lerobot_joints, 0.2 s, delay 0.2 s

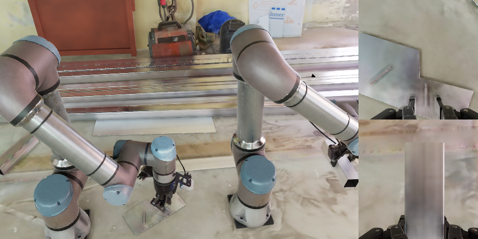R joints -5 -97 132 -125 -89 89, 98 -712 102, 0 1 -100, -8 -100 -1, 52. L joints -15 -94 143 -139 -90 27, 43 -19 29, 0 0 -100, 75 -67 0, 33. Camera -624 13 1000, 76 -9 -64, -12 -99 0
{"right_j1.pos": -5.4, "right_j2.pos": -96.6, "right_j3.pos": 131.6, "right_j4.pos": -124.8, "right_j5.pos": -89.5, "right_j6.pos": 89.5, "right_grip.pos": 59, "left_j1.pos": -15.4, "left_j2.pos": -93.8, "left_j3.pos": 143.4, "left_j4.pos": -139.1, "left_j5.pos": -89.6, "left_j6.pos": 26.9, "left_grip.pos": 37}

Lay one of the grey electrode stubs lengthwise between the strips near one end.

{"right_j1.pos": -5.4, "right_j2.pos": -96.6, "right_j3.pos": 131.6, "right_j4.pos": -124.8, "right_j5.pos": -89.5, "right_j6.pos": 89.5, "right_grip.pos": 13, "left_j1.pos": -14.8, "left_j2.pos": -94.5, "left_j3.pos": 144.1, "left_j4.pos": -139.1, "left_j5.pos": -89.6, "left_j6.pos": 27.9, "left_grip.pos": 23}
